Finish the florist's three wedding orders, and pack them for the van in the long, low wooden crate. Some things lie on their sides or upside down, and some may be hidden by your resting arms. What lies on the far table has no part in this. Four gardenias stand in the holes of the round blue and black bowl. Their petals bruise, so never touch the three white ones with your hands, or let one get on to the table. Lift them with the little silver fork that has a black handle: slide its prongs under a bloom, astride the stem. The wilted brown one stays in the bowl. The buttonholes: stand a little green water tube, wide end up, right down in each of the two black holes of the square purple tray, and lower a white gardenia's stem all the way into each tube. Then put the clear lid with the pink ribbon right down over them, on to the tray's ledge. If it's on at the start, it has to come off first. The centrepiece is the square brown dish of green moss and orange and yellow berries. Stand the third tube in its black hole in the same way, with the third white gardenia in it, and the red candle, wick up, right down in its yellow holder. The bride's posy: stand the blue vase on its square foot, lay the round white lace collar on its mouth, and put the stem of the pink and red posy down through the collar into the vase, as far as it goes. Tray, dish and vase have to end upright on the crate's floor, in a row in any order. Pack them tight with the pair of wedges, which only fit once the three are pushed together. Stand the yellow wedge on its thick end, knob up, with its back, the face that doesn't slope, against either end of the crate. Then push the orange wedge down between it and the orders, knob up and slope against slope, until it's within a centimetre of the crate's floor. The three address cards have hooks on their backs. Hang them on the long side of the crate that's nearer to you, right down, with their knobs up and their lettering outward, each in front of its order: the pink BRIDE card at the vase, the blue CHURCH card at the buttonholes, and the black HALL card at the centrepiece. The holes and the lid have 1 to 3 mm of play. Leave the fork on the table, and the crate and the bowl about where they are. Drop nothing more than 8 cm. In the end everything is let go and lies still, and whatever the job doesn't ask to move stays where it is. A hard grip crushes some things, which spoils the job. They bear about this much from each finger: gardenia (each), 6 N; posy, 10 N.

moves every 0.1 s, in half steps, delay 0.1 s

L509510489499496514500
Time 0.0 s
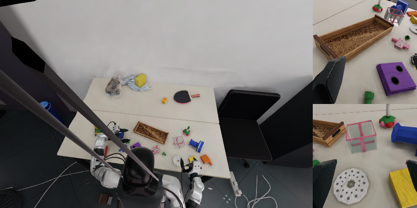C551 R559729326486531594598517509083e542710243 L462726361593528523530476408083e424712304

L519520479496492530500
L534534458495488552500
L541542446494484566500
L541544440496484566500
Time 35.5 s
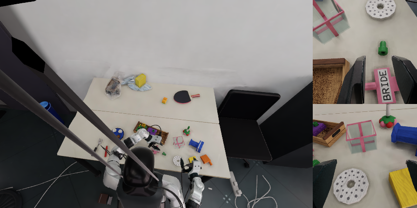C551 R559729326486531594598517509083e542710243 L517737342569565468456502410032e451707327

L500508494498510504500
L496500504
L498496506
L500496504
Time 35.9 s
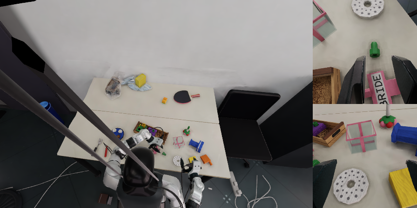C551 R559729326486531594598517509083e542710243 L518739340563567462448500414032e453707327

L500496506
L500494504
L500496504
L500496502
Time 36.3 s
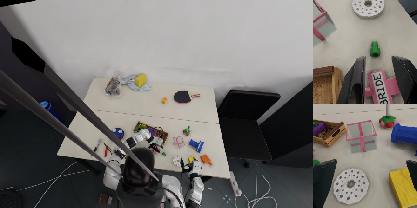C551 R559729326486531594598517509083e542710243 L518739340564567462449500414032e454707327

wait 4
L506514496
L512528493
L512538491
L510542491
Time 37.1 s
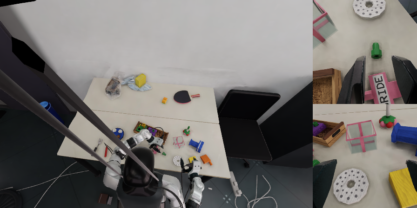C551 R559729326486531594598517509083e542710243 L519740340564566462449500414032e454707327

L508536494
L508534494
L506528494
L506524494
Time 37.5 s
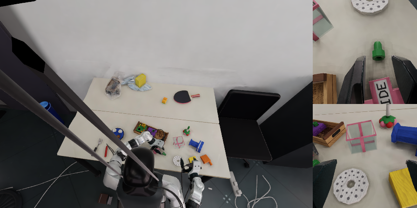C551 R559729326486531594598517509083e542710243 L521745339564567462449500414032e456709326

L504518494
L502516494
L502514494
L500512494
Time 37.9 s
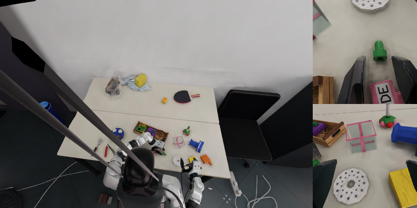C551 R559729326486531594598517509083e542710243 L521747339564567462449500414032e457710325

L500510494498500500494
L500508494498500500494
L500506496498500500488
L500506496500500500488
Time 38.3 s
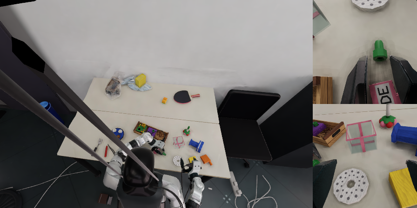C551 R559729326486531594598517509083e542710243 L521748339564567462449500414026e458710325

L500506496500500500488
L502502496500500500490
L500502496500500500491
L500502498500500500494
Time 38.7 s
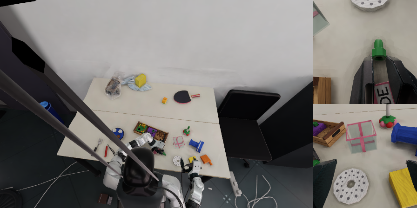C551 R559729326486531594598517509083e542710243 L521748338565566462449500414016e458710325

L500500498500500500494
L498502500500500500504
hold
hold
hold
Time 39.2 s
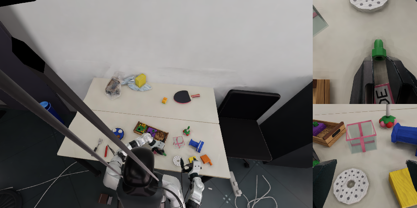C551 R559729326486531594598517509083e542710243 L522748338565566462449501414016e457710325

L500480500
L500458500
L489442517511506513500
L482434533523510523500
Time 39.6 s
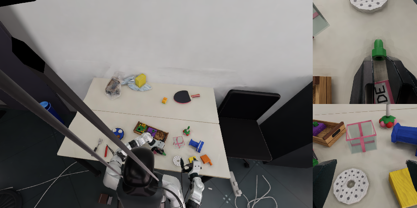C551 R559729326486531594598517509083e542710243 L521745338563568463449501414016e457708326

L461438556541516544500
L442450571553518559500
L431458584562518569500
L427466588564516571500
